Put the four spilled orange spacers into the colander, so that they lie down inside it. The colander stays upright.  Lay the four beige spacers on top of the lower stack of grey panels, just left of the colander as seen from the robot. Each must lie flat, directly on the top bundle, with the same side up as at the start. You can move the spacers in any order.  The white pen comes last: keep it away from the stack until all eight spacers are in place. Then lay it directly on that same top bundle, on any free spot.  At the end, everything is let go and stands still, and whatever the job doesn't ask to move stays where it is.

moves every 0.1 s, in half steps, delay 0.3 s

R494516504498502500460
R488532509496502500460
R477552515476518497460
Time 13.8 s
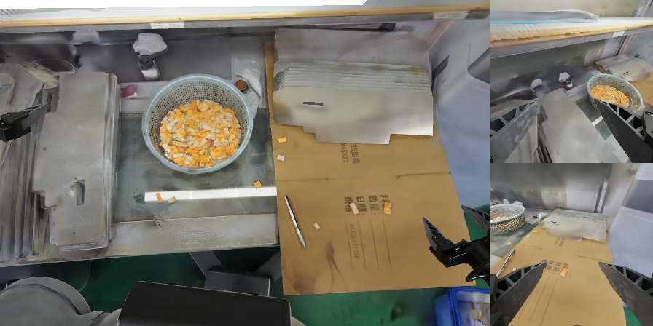C571 R599667279479557580596498527082e584601163 L402636328538557573588500453082e380612205

R473566522457534492478
R457562526450536497491
R458560530448538501500
R458556538450536503500
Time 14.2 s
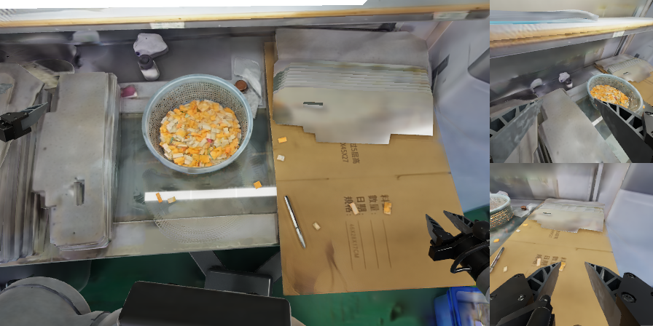C571 R599676280490568573599499514034e586603165 L402636328538557573588500453082e380612205

R458556542452534507500
R468546540470520504500e578496630
R480538535484506499500e568460608
R495522514494496494500
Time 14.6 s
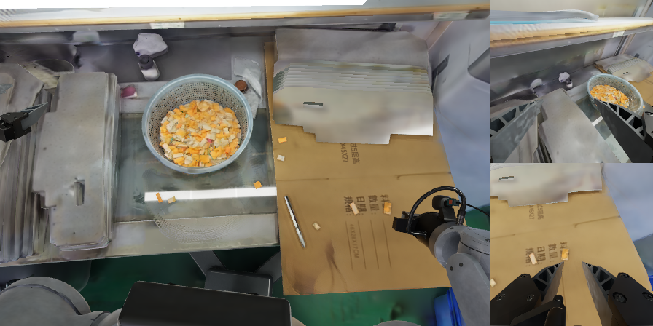C571 R592691283506590543599501484029e596612179 L402636328538557573588500453082e380612205

R500504506
hold
hold
hold
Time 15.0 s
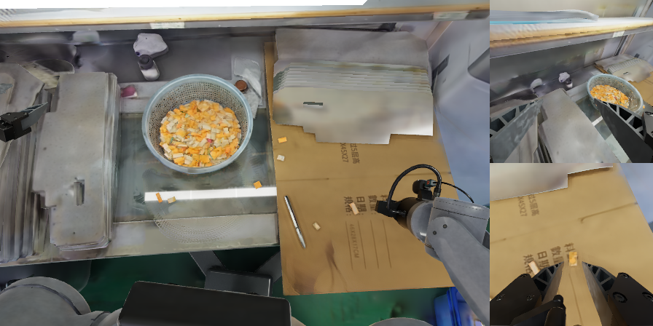C571 R589697288507594534597500478029e606611195 L402636328538557573588500453082e380612205

R500518502
R500536506
R504542504
R504536508
R504524506
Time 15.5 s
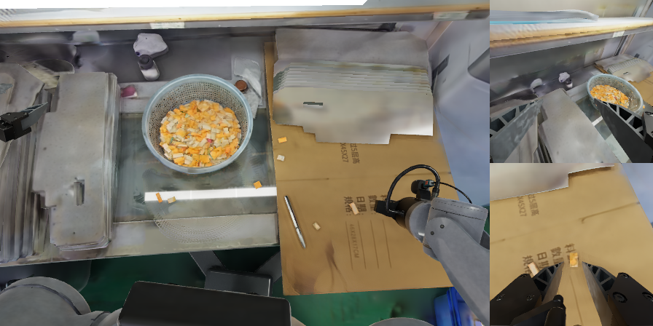C571 R588699288507594534597501478029e606610196 L402636328538557573588500453082e380612205

R504512504
R502508502
R500508500e505494512
R500506500498498500480e505494510
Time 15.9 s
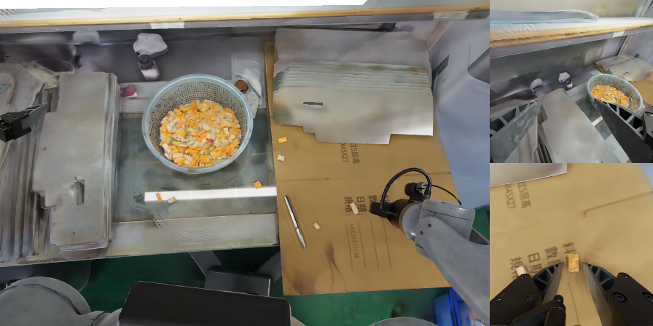C571 R589706289507594534598500478029e608609202 L402636328538557573588500453082e380612205

R502506496498498500480
R500494494498500500488
R500484494498500500495
R498472494500500500495
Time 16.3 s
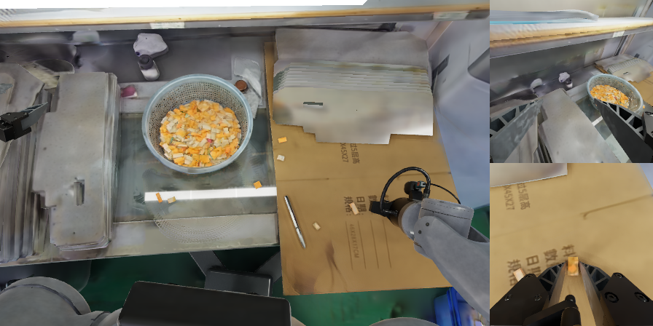C571 R589706290508594534598500479017e609608203 L402636328538557573588500453082e380612205

R498470492500500502495
R496484492
R500496496
hold
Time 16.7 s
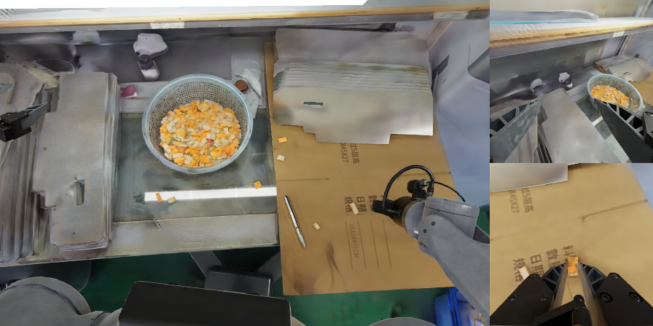C571 R589702289508594534598499479014e608608201 L402636328538557573588500453082e380612205

hold
hold
hold
hold
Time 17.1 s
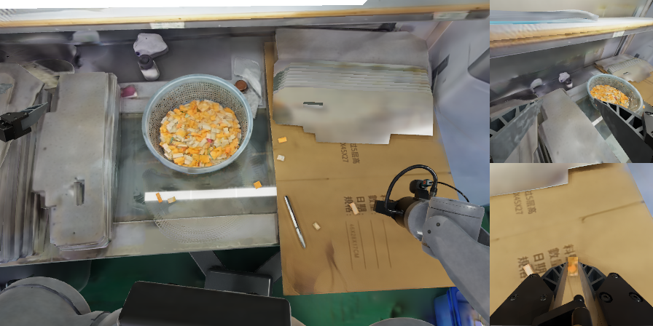C571 R589701289507594534598500479014e608608199 L402636328538557573588500453082e380612205

hold
R482494505
R465490514
R430474532
R404462546502496498490
R395448560502486494490
R364442578506482500490e446674541
R331436592510476507490e436662580
